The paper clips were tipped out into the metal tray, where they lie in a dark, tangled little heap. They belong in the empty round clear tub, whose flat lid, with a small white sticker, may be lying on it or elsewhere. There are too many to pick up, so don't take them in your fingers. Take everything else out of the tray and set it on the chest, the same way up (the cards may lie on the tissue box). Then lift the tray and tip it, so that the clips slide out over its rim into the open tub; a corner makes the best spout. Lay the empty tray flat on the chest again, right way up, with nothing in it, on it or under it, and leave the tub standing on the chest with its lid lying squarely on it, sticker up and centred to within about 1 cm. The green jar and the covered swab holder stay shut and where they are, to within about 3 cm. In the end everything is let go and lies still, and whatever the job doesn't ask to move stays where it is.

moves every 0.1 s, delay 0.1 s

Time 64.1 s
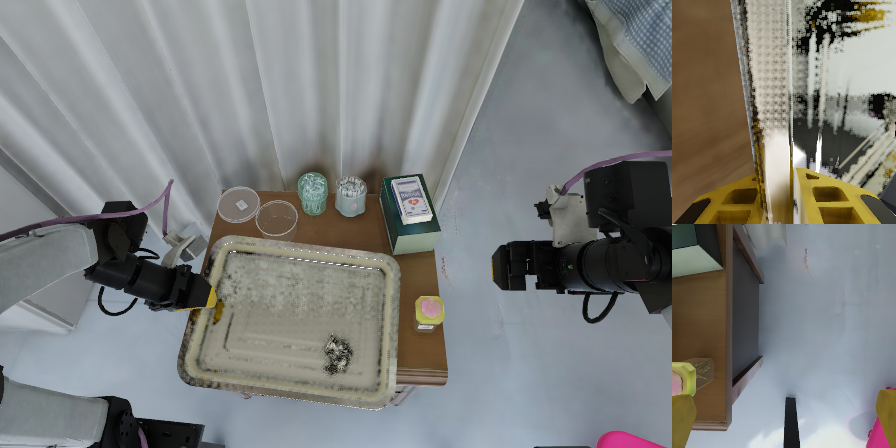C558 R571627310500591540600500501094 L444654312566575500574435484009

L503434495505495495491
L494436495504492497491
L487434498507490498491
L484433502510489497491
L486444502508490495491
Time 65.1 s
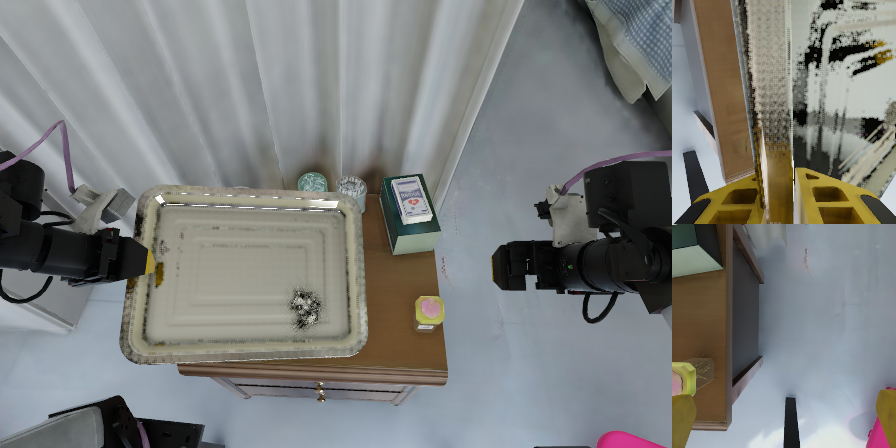C558 R571627310500591540600500501094 L428625313552582524585448491009

L492455505512494495491
L493456505512494496491
L494456505512494496491
L494456505513494496491
L494457506513494497491
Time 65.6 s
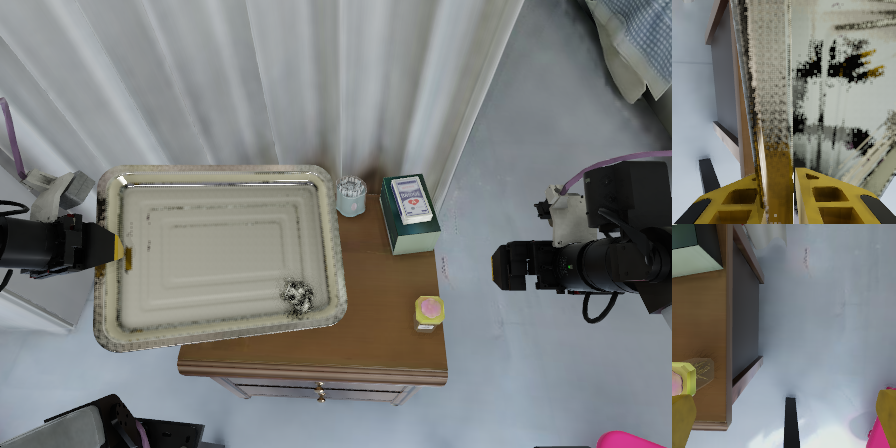C558 R571627310500591540600500501094 L420617315545582535588453496009

L495458506514494498491
L495459506514494499491
L495459505514494499491
L493455506515492501491
L491452507516490502491
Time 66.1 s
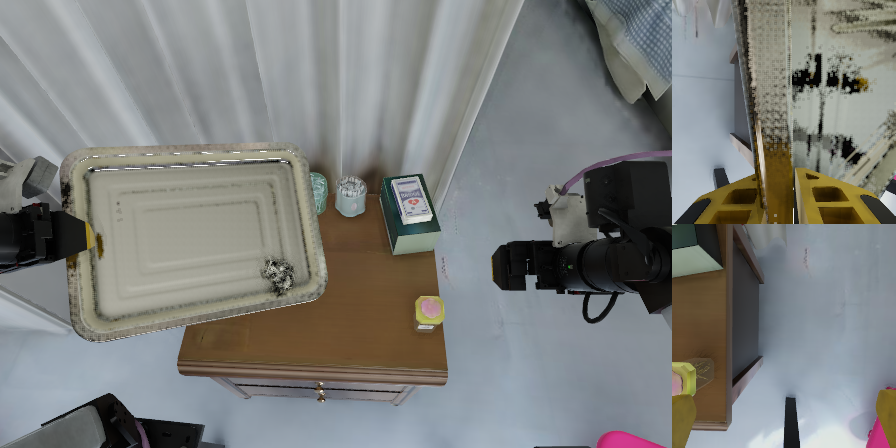C558 R571627310500591541600500501094 L413610316536582544591459501009

L491448508518489504491
L490447509519487505491
L492447510520487506491
L491447512521486507491
L493448515522486508491
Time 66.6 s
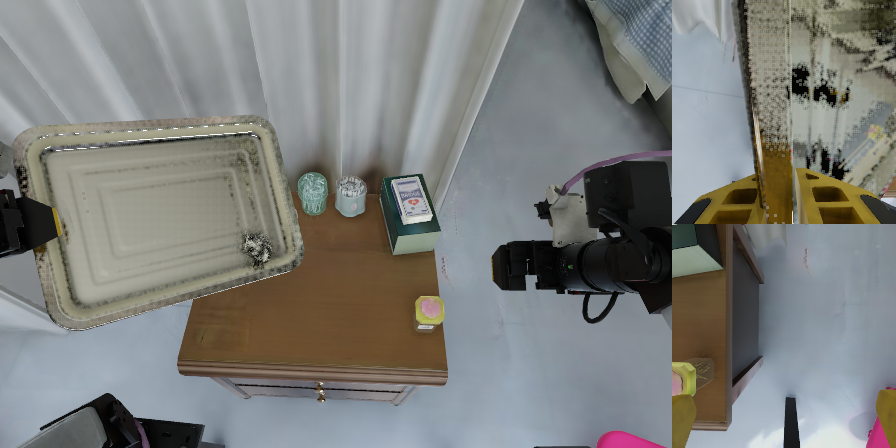C558 R571627310500591541600500501094 L408601315519581556594469512009

L493448518523486509491
L496452520524487510491
L496454521524486511491
L496461521524488509491
L495468521522489507491
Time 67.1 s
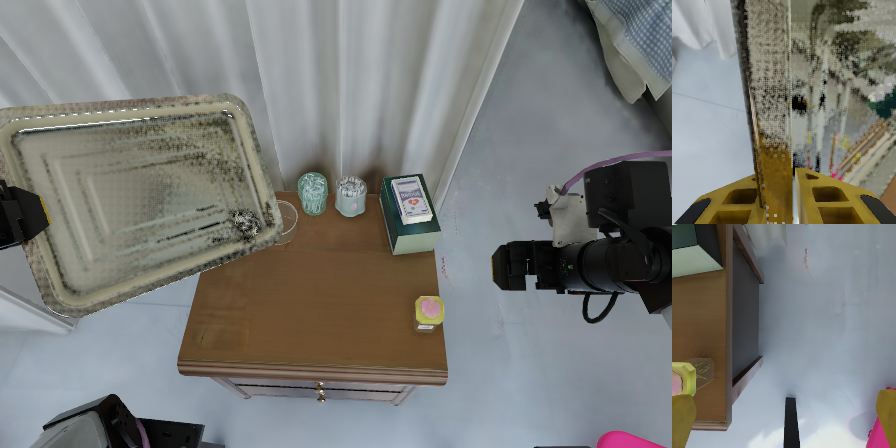C558 R571627310500591541600500501094 L407596316500577564596482521009

L493473522521490505491
L493471523522491505491
L495467524523493504491
L497461523524495503491
L497456522524496502491
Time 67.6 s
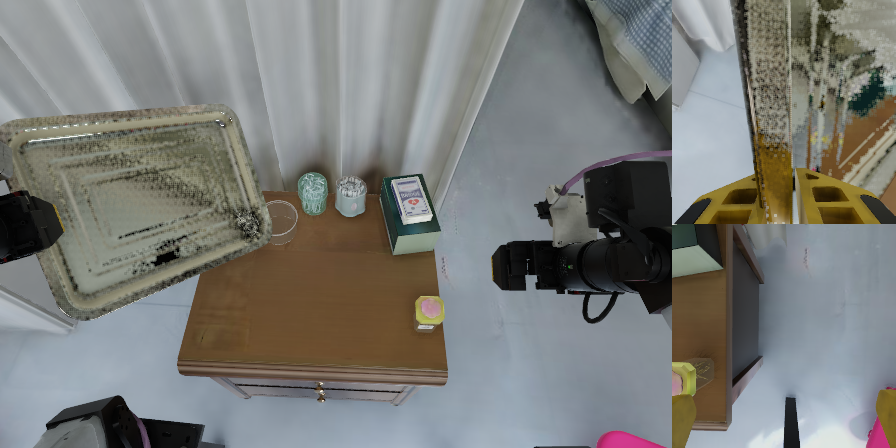C558 R571627310500591541600500501094 L406601316491577563595488528009

L497455522524497501491
L498456521523498500491
L499457521522498500491
L500459520521499500491
L500462519519500501491
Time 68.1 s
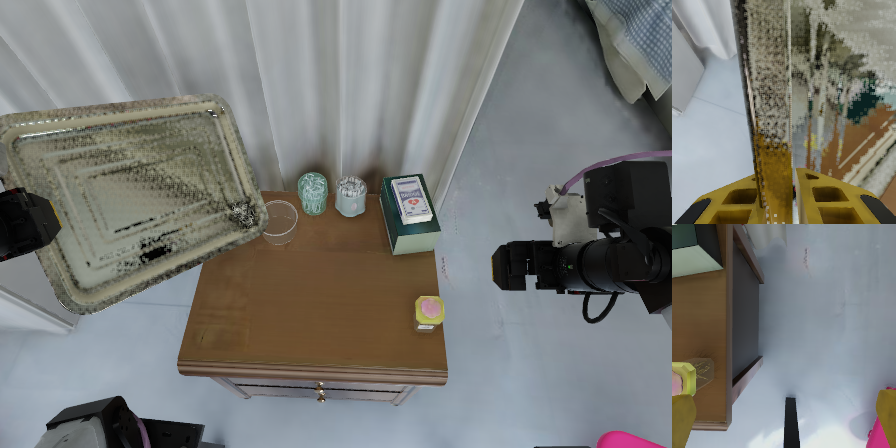C558 R571627310500591541600500501094 L406598317489573567594487531009

L500467518517501501491
L500474516514501501491
L499481513510501501491
L499488509506501502491
L498492506504501502491
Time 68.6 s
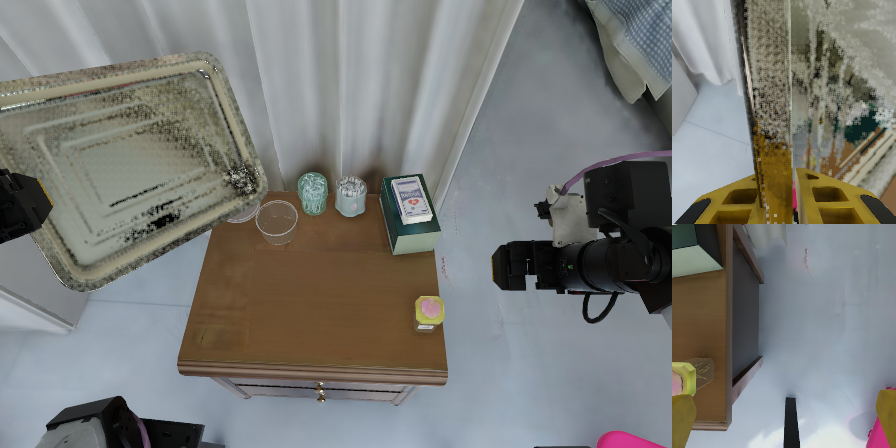C558 R571627310500591541600500501094 L406591321489564576594482528009

L498497504
L498500502
L499502501
L499502500
L499503500
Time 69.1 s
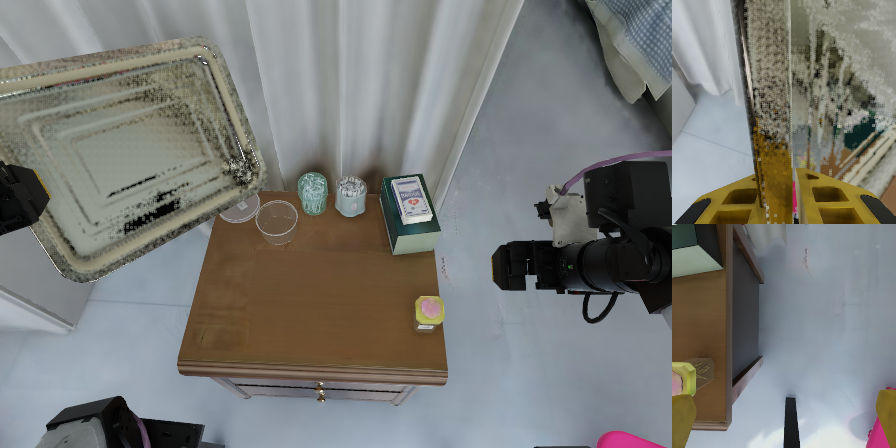C558 R571627310500591541600500501094 L406589322490562578595482527009

L499503500
L500503500
L500503500
L500503500
L499503500
L499502500
L499500506499501502491
L499498513498503504491
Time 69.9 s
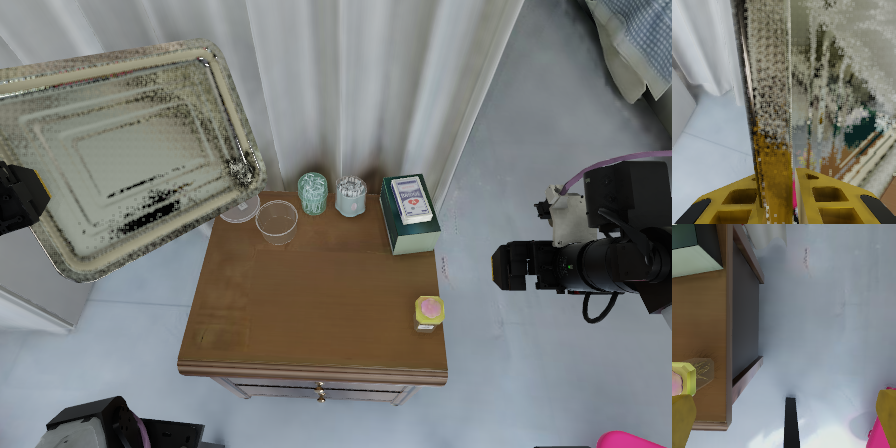C558 R571627310500591541600500501094 L406590322490562577595483526009

L498502518499505506491
L498502519500506507491
L497505518502506508491
L498510520502507509491
L499518522500507509491
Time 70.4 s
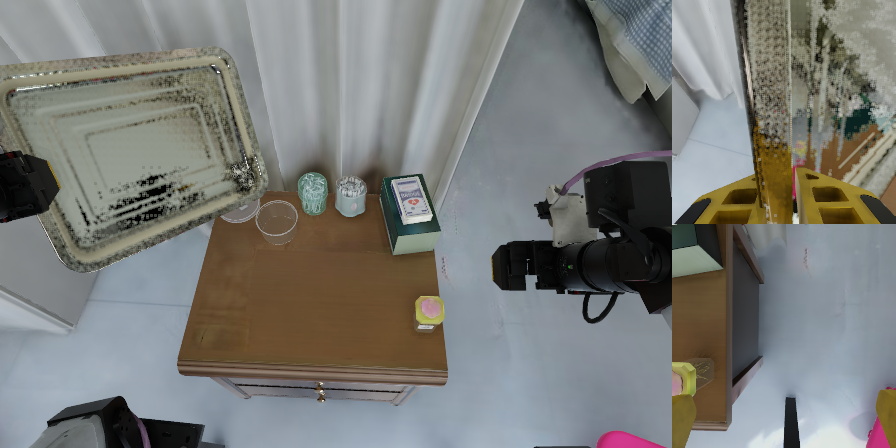C558 R571627310500591541600500501094 L406592329491563577597490520009

L499521524499508508491
L499517523499508508491
L499512523500507509491
L502502523501508509491
L505496523502509509491
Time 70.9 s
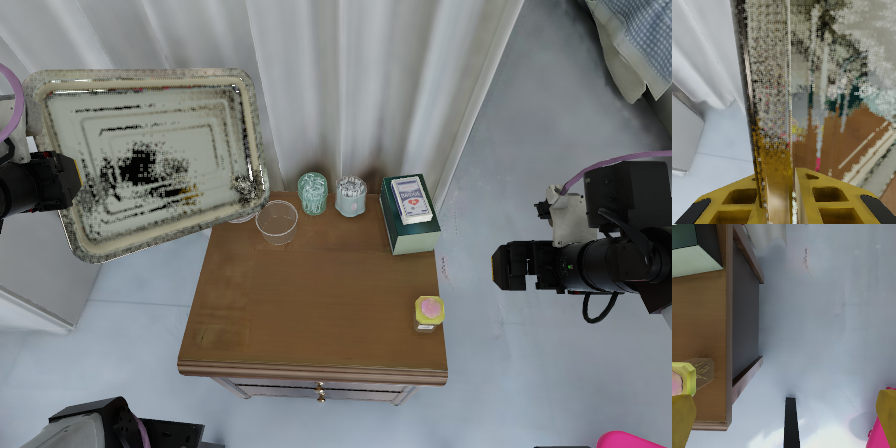C558 R571627310500591541600500501094 L406599338493564576600499510009

L507489519501510509491
L508481515501511510491
L511473514502512511491
L513472512502513511491
L514478512500513511491
